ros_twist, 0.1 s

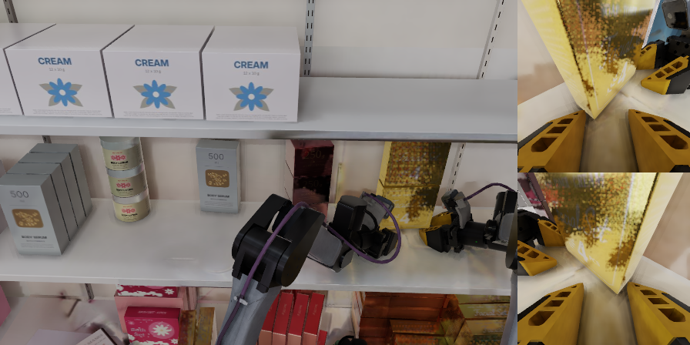R 493 -260 14, 61 73 -31, 77 -64 2, 52. L 476 -141 16, 68 -67 -30, -71 -71 -1, 51. Camera -348 123 662, 86 3 -51, 4 -100 0

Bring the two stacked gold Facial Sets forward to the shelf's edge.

right_twist: {linear: {x: 0.024, y: -0.058, z: 0.006}, angular: {x: -0.12, y: -0.02, z: -0.14}}
right_gripper: {position: 0.051}
left_twist: {linear: {x: 0.066, y: 0.085, z: 0.001}, angular: {x: 0.07, y: 0.00, z: 0.30}}
left_gripper: {position: 0.050}
